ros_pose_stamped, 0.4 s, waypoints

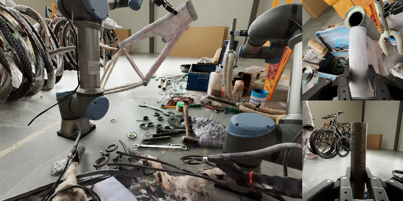R 736 -337 511, 53 85 5, 85 -53 4, 26. L 652 44 642, 60 -64 -48, -80 -42 -43, 34. Camera -500 -259 477, 85 36 -38, 38 -92 0
right_pose: {position: {x: 0.7359, y: -0.3366, z: 0.5107}, orientation: {x: -0.596, y: -0.348, z: -0.640, w: 0.338}}
right_gripper: {position: 0.0256}
left_pose: {position: {x: 0.6524, y: 0.0443, z: 0.6423}, orientation: {x: 0.677, y: -0.531, z: 0.503, w: 0.079}}
left_gripper: {position: 0.0341}

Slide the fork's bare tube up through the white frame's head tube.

right_pose: {position: {x: 0.7136, y: -0.2307, z: 0.4841}, orientation: {x: -0.612, y: -0.418, z: -0.615, w: 0.269}}
right_gripper: {position: 0.0000}
left_pose: {position: {x: 0.6563, y: 0.0301, z: 0.6305}, orientation: {x: 0.679, y: -0.535, z: 0.497, w: 0.074}}
left_gripper: {position: 0.0001}
